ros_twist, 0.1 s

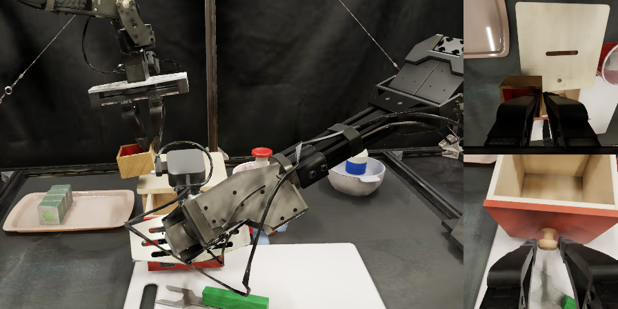R 2 73 55, 76 9 -64, 12 -99 0, 23. L 129 119 170, -5 -15 -99, -3 -99 15, 4. Camera -585 74 441, 92 -11 -37, -12 -99 0

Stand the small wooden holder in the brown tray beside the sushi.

right_twist: {linear: {x: 0.076, y: -0.001, z: 0.000}, angular: {x: 0.00, y: 0.00, z: 0.00}}
right_gripper: {position: 0.009}
left_twist: {linear: {x: 0.104, y: 0.100, z: -0.045}, angular: {x: 0.04, y: 0.03, z: -0.05}}
left_gripper: {position: 0.000}
